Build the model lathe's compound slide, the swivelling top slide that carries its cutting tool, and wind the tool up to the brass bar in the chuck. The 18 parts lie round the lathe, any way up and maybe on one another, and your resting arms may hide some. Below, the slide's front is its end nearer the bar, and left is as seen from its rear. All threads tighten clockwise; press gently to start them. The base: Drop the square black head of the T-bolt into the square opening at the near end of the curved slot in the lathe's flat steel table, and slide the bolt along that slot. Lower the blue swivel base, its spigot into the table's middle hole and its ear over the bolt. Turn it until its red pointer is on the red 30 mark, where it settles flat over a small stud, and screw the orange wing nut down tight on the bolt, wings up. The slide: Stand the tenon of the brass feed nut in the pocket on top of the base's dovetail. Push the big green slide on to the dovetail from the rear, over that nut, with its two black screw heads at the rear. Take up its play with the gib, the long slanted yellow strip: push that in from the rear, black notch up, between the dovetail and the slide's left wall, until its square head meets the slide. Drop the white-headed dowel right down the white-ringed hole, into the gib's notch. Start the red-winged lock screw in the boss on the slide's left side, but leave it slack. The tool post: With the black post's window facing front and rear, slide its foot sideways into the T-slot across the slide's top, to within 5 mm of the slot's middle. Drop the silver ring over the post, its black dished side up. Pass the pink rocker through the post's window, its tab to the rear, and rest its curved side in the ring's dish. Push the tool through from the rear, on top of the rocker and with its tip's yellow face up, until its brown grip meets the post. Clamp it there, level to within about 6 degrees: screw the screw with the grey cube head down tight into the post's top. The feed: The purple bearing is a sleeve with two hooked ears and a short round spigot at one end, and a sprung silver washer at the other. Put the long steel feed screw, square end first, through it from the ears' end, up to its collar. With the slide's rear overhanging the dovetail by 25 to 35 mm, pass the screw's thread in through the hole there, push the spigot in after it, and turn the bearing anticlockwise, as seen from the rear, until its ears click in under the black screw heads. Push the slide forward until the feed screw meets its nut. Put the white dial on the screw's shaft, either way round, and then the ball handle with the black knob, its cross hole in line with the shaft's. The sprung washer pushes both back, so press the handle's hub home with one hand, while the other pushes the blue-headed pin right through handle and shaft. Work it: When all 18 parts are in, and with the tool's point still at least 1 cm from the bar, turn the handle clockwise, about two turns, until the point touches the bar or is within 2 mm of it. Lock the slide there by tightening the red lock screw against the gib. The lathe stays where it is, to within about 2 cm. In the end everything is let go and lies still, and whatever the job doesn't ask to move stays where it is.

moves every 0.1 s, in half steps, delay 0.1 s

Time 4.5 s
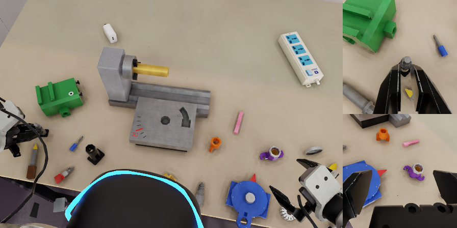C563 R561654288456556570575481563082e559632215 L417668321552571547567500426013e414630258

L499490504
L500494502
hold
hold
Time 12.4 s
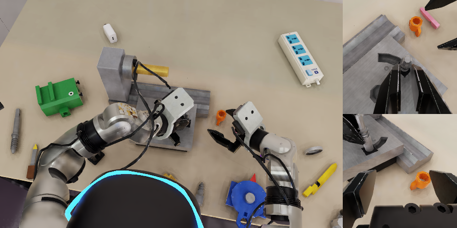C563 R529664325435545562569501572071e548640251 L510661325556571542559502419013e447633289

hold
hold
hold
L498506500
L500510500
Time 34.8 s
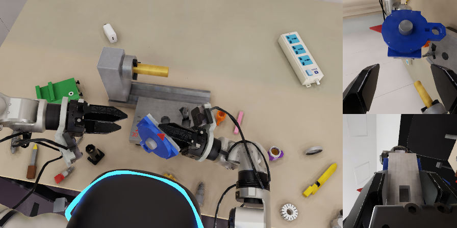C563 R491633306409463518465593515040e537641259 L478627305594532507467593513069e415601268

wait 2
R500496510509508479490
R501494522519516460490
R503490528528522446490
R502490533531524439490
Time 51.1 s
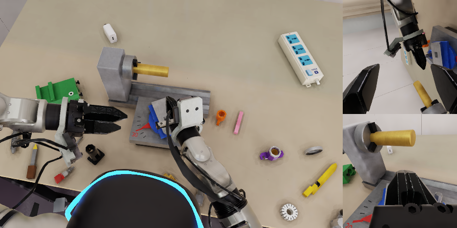C563 R497649334462516591592520535000e537646252 L478627305594532507467593513069e415601268

R500500500500500500500
R500500500
R495510495
R484534485489492498500
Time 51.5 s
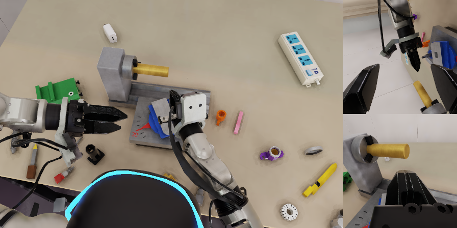C563 R500644336466510593593518532000e537646253 L478627305594532507467593513069e415601268

R482540484487490499500
R480542484485490497500
R480544484485490497500
R484540485485492497500
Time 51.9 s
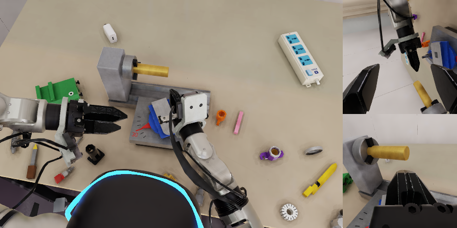C563 R499645336464511593592519533000e537646253 L478627305594532507467593513069e415601268

R489526488492496500500
R492514494
R495506497
hold
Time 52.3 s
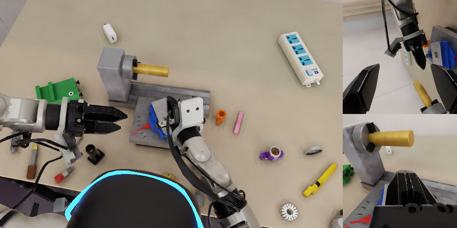C563 R497649334462516591592519534000e537647252 L478627305594532507467593513069e415601268

hold
hold
R500518482482496486540
R497534462467494473540
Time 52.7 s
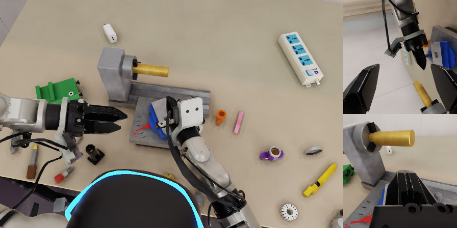C563 R497650334462517591592519534005e537646252 L478627305594532507467593513069e415601268

R491546445452490462540
R487550437447490459529
R490548441451490460516
R498544449457494465506
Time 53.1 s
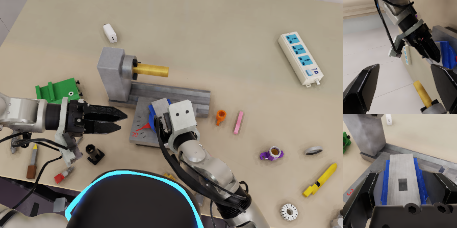C563 R496657326465547581593508535054e539644255 L478627305594532507467593513069e415601268

R499526469475496479500
R501510485487498491500
R503504497
hold
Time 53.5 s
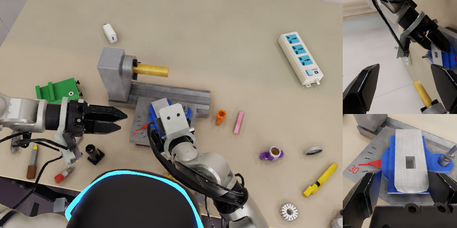C563 R496661321470561573593502536058e537643257 L478627305594532507467593513069e415601268

hold
hold
R502500510501500498500
R502498518
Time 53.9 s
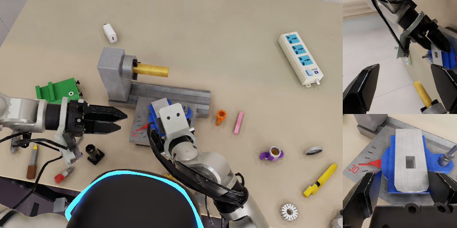C563 R496661321470562573593502536058e537643258 L478627305594532507467593513069e415601268

R503498522504502499500
R503498520506504499500
R503498520506504499500
R503498520505502497500
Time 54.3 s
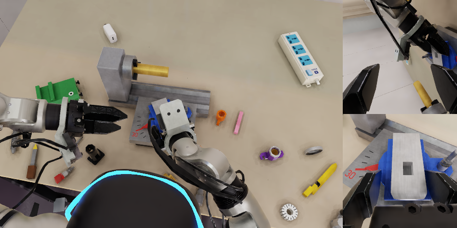C563 R496662323470561573593502536058e537642259 L478627305594532507467593513069e415601268

R503498520505502497500
R503496514
R502496510
R501496506504500499460
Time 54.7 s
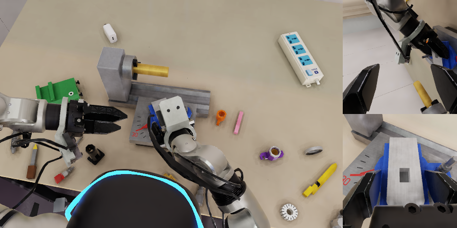C563 R496662326471561574594501535058e536641260 L478627305594532507467593513069e415601268

R501496504504500499460
R499496502504500499460
R499496502502500500461
R500496502502500500461
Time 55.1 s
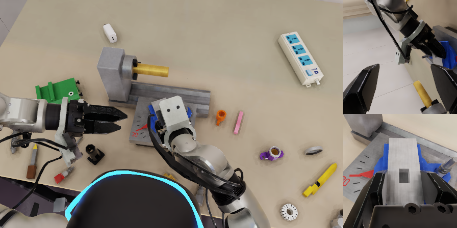C563 R496662326471560574594501535040e536641260 L478627305594532507467593513069e415601268

R503498503502502500461
R500498502
hold
R500500502502500500490
R500502502500498500490
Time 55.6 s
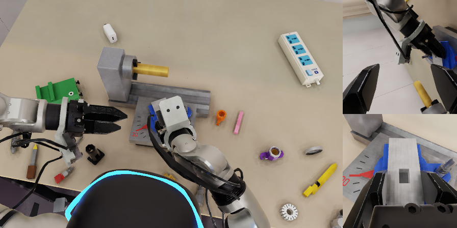C563 R496662326472560575593500535040e536641260 L478627305594532507467593513069e415601268

hold
hold
hold
hold
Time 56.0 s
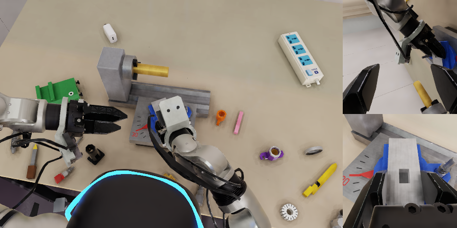C563 R496662326471560575593500536040e537641260 L478627305594532507467593513069e415601268

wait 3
R502502501500500500514
R502502501500500500514
R500502502500500500513
hold
hold
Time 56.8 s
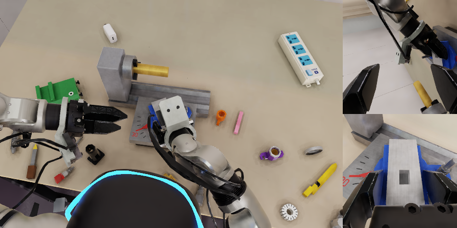C563 R496662326471559575593500536053e537641260 L478627305594532507467593513069e415601268

hold
hold
R509484477
R518468457500496498500
R526462455498478490493
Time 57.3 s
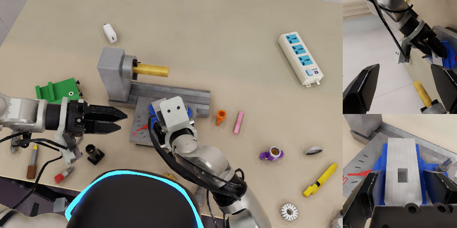C563 R497661325472560575593499536053e538640260 L478627305594532507467593513069e415601268

R528466462495460479493
R531480476493446469500
R524490480490438465500
R527502483489436464500
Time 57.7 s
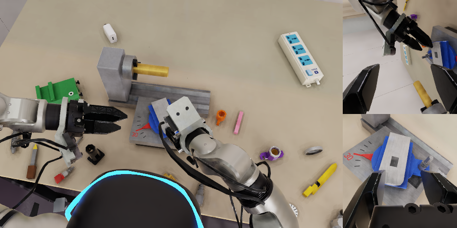C563 R503654319463566566581488557047e547632260 L478627305594532507467593513069e415601268

R532506488491438463500
R534514488491438463500
R536516489491438463500
R539518493493440461500
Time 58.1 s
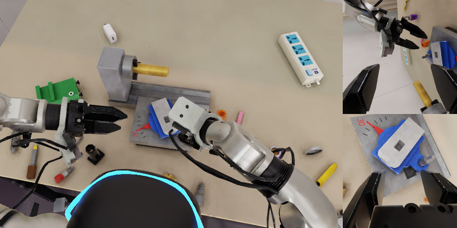C563 R507655316457578546549477584047e554617262 L478627305594532507467593513069e415601268

R544516494495440460500
R544516496495438460500
R547514497495438460500
R547516497495438460500
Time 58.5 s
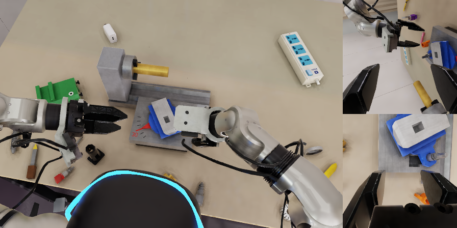C563 R513657314462589526508475596047e553611263 L478627305594532507467593513069e415601268

R547516497495438460500
R547518497497438462500
R549518499497440462500
R549522499497440462500
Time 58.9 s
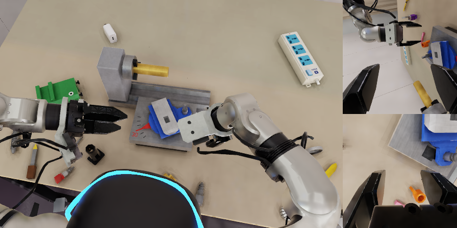C563 R520661313476597511465481592047e550609266 L478627305594532507467593513069e415601268

R549524499495440460500
R545522500496446464500
R543520500496452468500
R531510501500472482500
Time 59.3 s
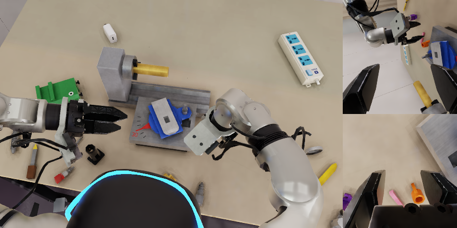C563 R526666312495600502432495573047e545610270 L478627305594532507467593513069e415601268

R519502502500488492500
R509494504
R506494507
R506494507
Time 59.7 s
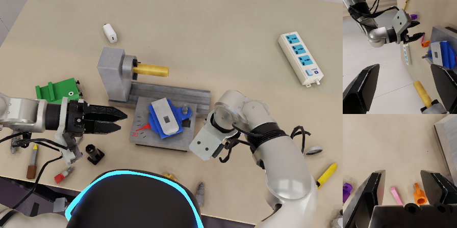C563 R529667311501600501425500566047e544610271 L478627305594532507467593513069e415601268

R506494507
R503496503
R502496501
hold
